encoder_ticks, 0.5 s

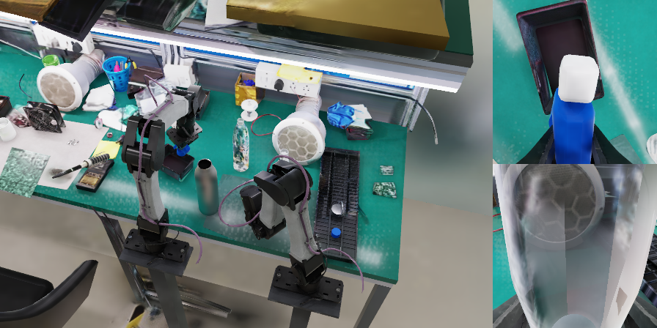R joints 54 111 20 66 67 21, 299 -89 90, 95 -25 -16, -25 -97 3, 61. L joints -2 97 78 -65 -13 -60, 330 264 151, 12 22 -97, 86 -52 -1, 21. Camera -610 -218 1260, 63 17 -76, 27 -96 0
2667,3310,2276,2803,2815,2288,61,2026,3148,2935,1310,1903,1363,21

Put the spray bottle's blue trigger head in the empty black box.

2662,3305,2296,2716,2866,2361,21,2043,3172,2857,1425,1807,1251,0
